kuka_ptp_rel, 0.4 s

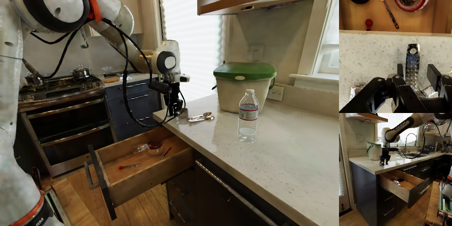R joints -9 23 15 -105 -6 128 21, 636 55 32, -1 3 -100, 23 97 2, 41. Camera 77 -487 380, 64 65 -40, 69 -72 -8

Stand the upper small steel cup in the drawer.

PTP_REL {A1 0.00, A2 -0.08, A3 0.09, A4 0.04, A5 -0.37, A6 -0.07, A7 0.11}
GRIP(0.0)
